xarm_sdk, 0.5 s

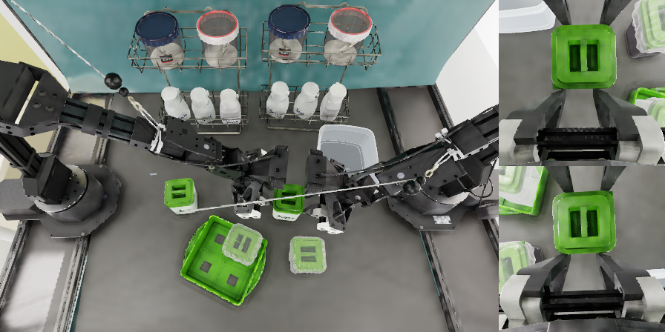R -50 -131 96, 8 54 -84, 99 -16 -1, 30. L -27 -49 91, -8 -57 -82, -98 17 -2, 33. Camera -258 -1 701, 45 0 -89, -2 -100 -1
right.set_servo_cartesian([-49.8, -130.8, 95.7, -179.5, -32.9, 80.4])
right.set_gripper_position(402)
left.set_servo_cartesian([-26.6, -48.8, 90.6, -178.3, -35.3, -100.9])
left.set_gripper_position(447)

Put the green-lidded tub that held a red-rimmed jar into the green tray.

right.set_servo_cartesian([-46.5, -127.9, 122.5, -178.7, -33.9, 78.9])
right.set_gripper_position(392)
left.set_servo_cartesian([-30.6, -55.9, 125.7, -178.6, -37.4, -100.8])
left.set_gripper_position(433)
